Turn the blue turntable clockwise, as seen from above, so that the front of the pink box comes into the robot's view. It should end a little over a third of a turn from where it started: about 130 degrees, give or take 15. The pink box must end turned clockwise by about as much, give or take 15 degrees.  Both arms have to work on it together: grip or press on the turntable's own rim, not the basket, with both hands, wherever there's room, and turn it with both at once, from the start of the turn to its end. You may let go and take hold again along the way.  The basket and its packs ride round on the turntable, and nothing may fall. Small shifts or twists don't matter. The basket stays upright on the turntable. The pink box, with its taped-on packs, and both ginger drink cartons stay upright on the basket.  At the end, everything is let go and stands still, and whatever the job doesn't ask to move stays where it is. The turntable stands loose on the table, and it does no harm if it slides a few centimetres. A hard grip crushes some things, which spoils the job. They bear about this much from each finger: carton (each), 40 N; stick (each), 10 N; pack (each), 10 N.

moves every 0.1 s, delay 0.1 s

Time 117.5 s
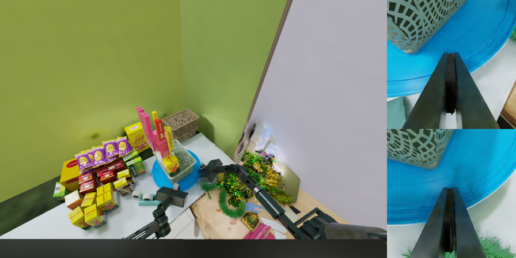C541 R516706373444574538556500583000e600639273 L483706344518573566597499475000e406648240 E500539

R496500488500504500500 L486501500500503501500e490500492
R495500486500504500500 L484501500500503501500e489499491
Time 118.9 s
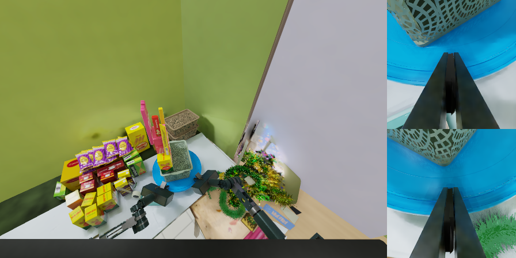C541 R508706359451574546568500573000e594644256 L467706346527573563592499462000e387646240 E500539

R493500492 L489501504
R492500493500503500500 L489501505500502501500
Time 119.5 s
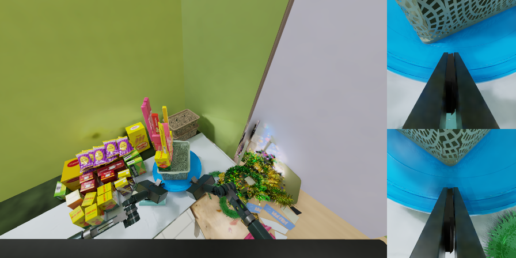C541 R502706353455574550574500567000e586644248 L459706350530573561590500456000e377642245 E500539

R490499493500504500500e495499495 L489500506500504501500
R489499492500503500500 L487501508500504501500
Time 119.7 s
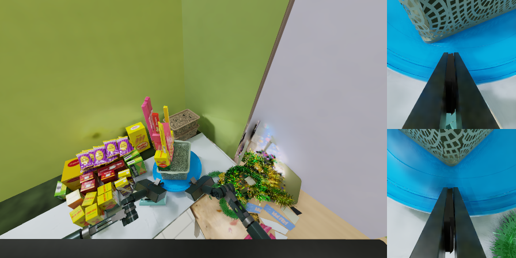C541 R500706352456574551576500565000e585644246 L457705351532573560589500454000e374641246 E500539

R491499494 L490501506
R491500494500503500500 L491500507500502500500
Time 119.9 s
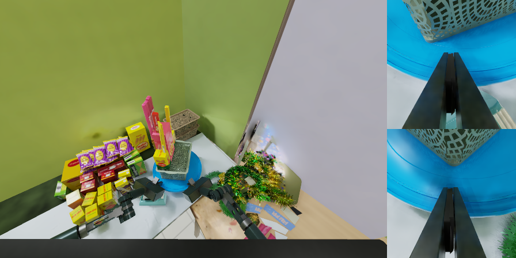C541 R498706350457574552577500564000e582644245 L455705353533573560588500452000e371640249 E500539

R489499495500504500500 L491501508500503500500
R487500493499504500500e493498499 L488501509500503501500
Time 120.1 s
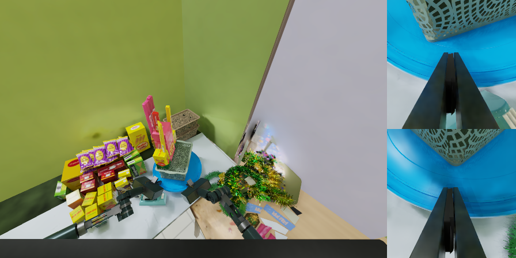C541 R496706349458574553578500562000e580643243 L453705354534573559587500450000e369638250 E500539

R491499495500503500500e501500504 L492501506
R493498497501502500500 L494501505500502500500
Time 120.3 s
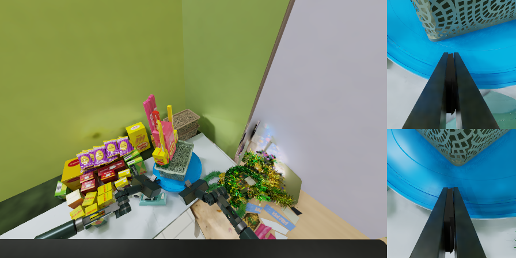C541 R494706348460574554580501560000e578643243 L452705356535573559586500448000e367637252 E500539

R493500497 L494501506
R493499498500502501500 L494501505499502501500
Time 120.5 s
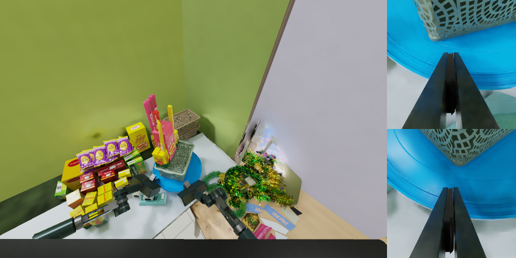C541 R493706347461574555581499559000e578643243 L450705357536573558585500447000e365636254 E500539

R495499499e503500506 L496501503
R497500499e508501510 L497501503
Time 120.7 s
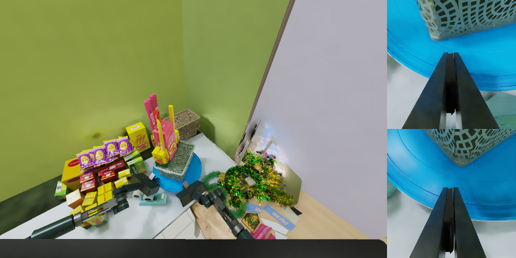C541 R491706346461573555582501557000e577642243 L449705359537573557584500446000e364634256 E500539

R499499500500501499500
R500495500 L500497500
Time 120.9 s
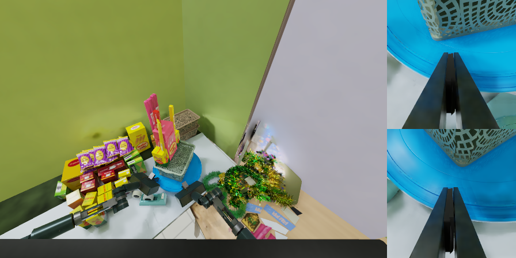C541 R490706346461573556582501557000e578643244 L449705359537573557584500446000e363634257 E500539

R500492500e509502507 L500493499
R503490502500499500500e516503511 L501492497
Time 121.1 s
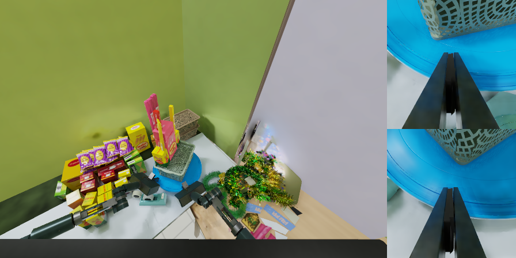C541 R490706345462574555583500556000e577642244 L449705359537574557584500446000e363634257 E500539

R507490504 L502492496500499500500
R509492504501497500500 L506494493500498500500e508507488
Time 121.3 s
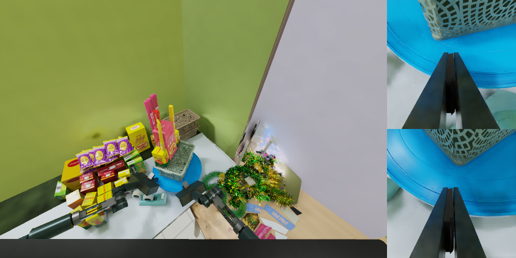C541 R491704346462575555582500557000e581643247 L448704358536574556584500446000e363634256 E500539

R511494504501496501500 L508497489500497500500e511510484
R510496504 L506498492
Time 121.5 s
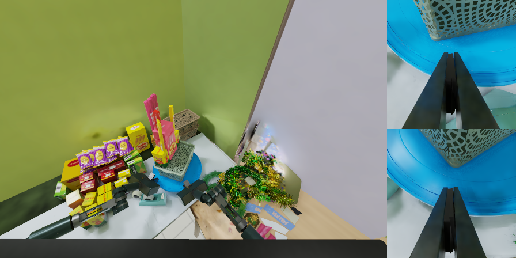C541 R493703346460574554581501559000e584644248 L449703356534574557585501448000e364635254 E500539

R510499505500498499500e518501512 L507499492500498499500
R512499506500496500500e521501516 L509500491500497500500
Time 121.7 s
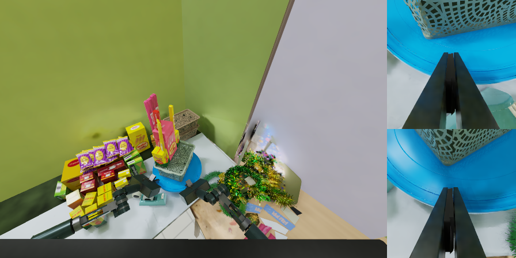C541 R495703347460574554580500560000e587644248 L451702355534574558586500449000e365636252 E500539

R514498508501496500500 L511501490500497500500
R514499507500497499500 L511500490500497499500
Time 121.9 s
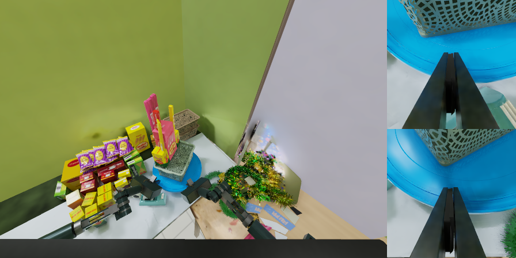C541 R498703348458574552578501563000e592644252 L452702353532574559587501451000e368638249 E500539

R509499506 L507500492
R508499507501498500500 L507501493500498500500
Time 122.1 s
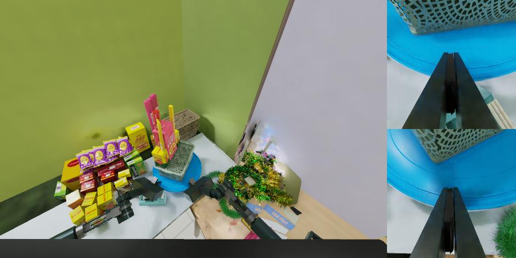C541 R500703349457575551577500564000e595644254 L455702351532574559588500453000e371640247 E500539

R510499507501496501500 L510501493500497500500
R512499508500496500500 L513501491499497500500
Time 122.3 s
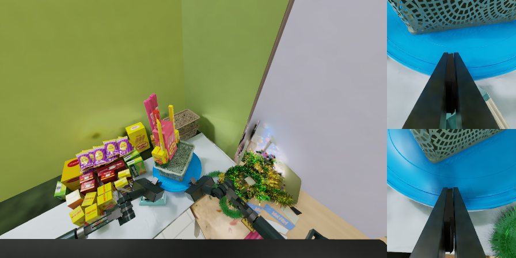C541 R502702350455574550575501566000e597644256 L456702350530574560589501455000e373641246 E500539

R513499509500497499500 L512500491500497500500
R509499507 L509499494
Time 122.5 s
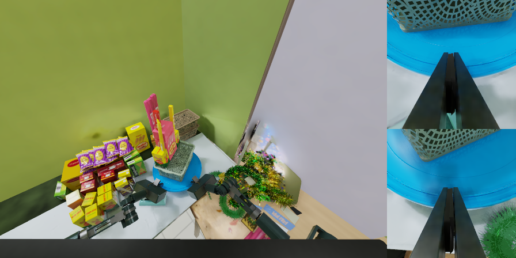C541 R504702352454574549573500568000e600644258 L459702348529574561590501457000e376642244 E500539

R507499508501498500500 L509501494499498500500
R508498510500496500500 L511501495499497500500
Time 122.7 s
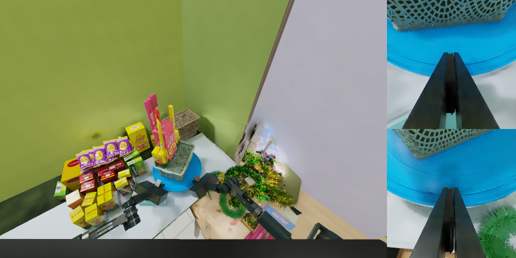C541 R506703353454574548572500569000e603643260 L461702347528574561591501458000e379643242 E500539

R510498511500496500500 L513500494500497499500
R510499512501497500500 L513500494500497500500
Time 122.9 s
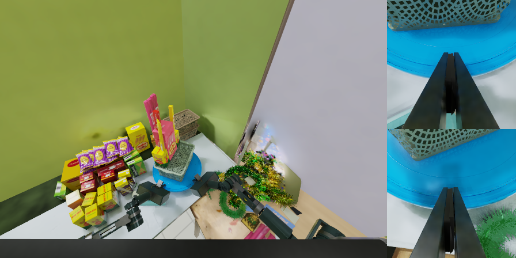C541 R508702355452574546570501572000e605643262 L463702346527574562592500460000e382645241 E500539

R507500508 L510501495
R506498508500497500500 L510500497500498499500
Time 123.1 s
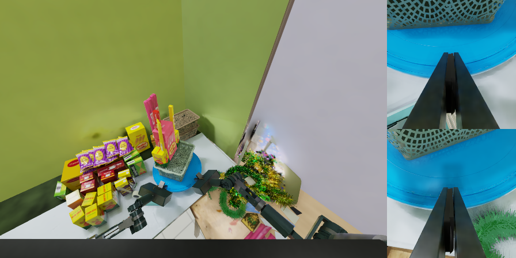C541 R510703357451574546569500573000e607642265 L466702345525574562592501462000e385646240 E500539

R507498510500496500500 L512500497500497499500
R508498513501497500500 L514500496500497500500
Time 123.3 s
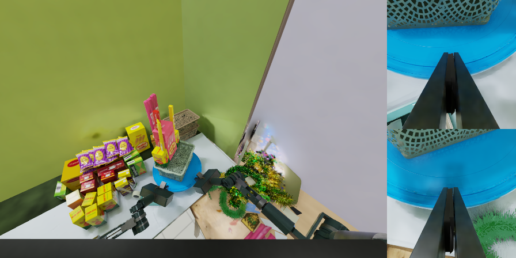C541 R511703358450574544566500575000e609641267 L468702344524574563593500464000e388646239 E500539

R508499513500497500500 L514500496500497500500
R506499509500498500500 L510500497
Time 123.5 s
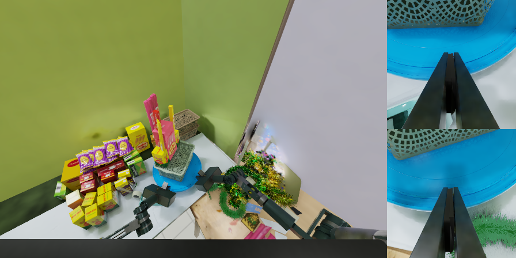C541 R512702361449574543565500576000e610640269 L470702344523574564594500466000e391647238 E500539

R504498510501497500500 L510500498500497500500e518502493
R504499512500496500500 L513500499500496500500e524503492
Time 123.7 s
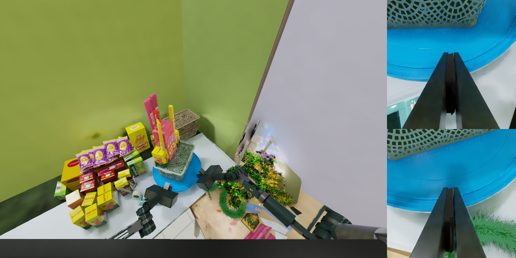C541 R513702363448574542563500578000e611639272 L472702343522574564595501467000e395647237 E500539

R505498513500497500500 L515501498499497499500
R505498513500497500500 L513500499500497499500
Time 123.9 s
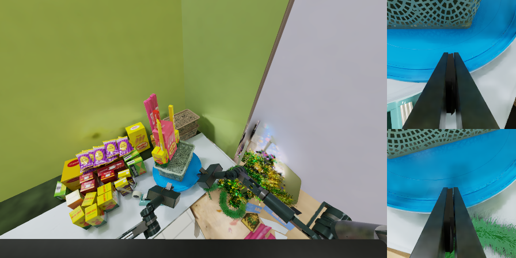C541 R514703365447574540560501580000e612637274 L475702343520574564595500470000e400648236 E500539

R504499510 L510500500
R502498509501498500500 L509501500499498500500
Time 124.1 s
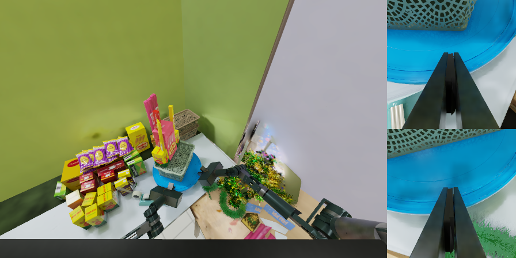C541 R515702368446574539559501581000e612636277 L478702343519574565596500472000e403648235 E500539

R501498509501497500500 L509500501
R502498510 L510499501500498500500
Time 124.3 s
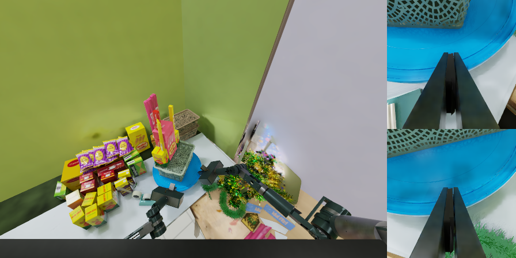C541 R516702370445574538557500582000e612636278 L479703343518574564596500473000e405648235 E500539

R501498509500498500500 L508500501
R500499507 L508499501500499500500
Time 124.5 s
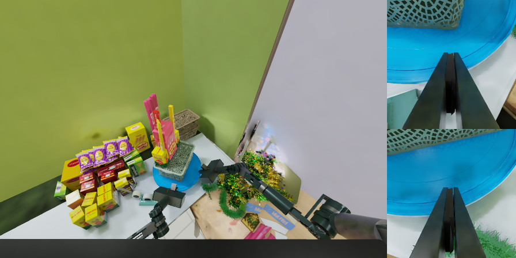C541 R517703372445575538556500583000e612635280 L481703343517574565597500475000e408648235 E500539

R501498507500498500500 L507499501500498500500
R501498506 L506499501
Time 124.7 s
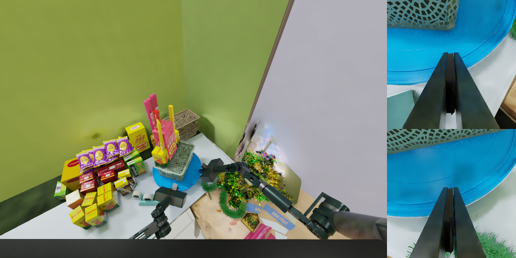C541 R517703373444575536555500584000e612634281 L483703343516574565597500476000e409648236 E500539

R501498507500499500500 L505500501
R500499503 L503500501
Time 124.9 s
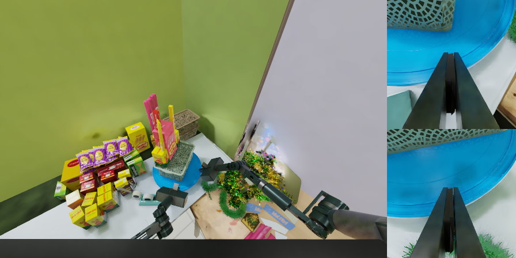C541 R518703374444575536554500584000e611633282 L484703343516575565597500477000e411648236 E500539

R500499503 L503500501500499500500
R499499504501499501500 L504500501
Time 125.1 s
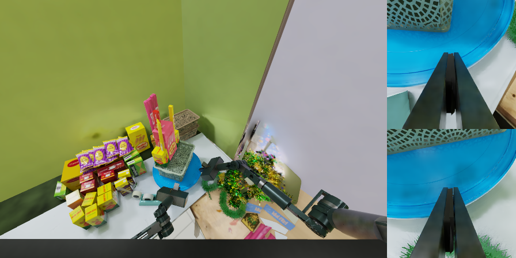C541 R518703375444575535553500585000e611633283 L485703343515575565597500477000e412648236 E500539

R499499504 L504500501500499500500
R500499504500499500500 L503500501e500500506
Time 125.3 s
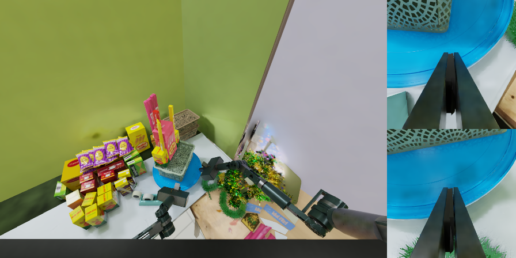C541 R518703375443574535553500585000e611633283 L485703343515575565597500477000e412648236 E500539

R500499504 L504500501500499500500e498500507
R499499505500499500500 L503500502
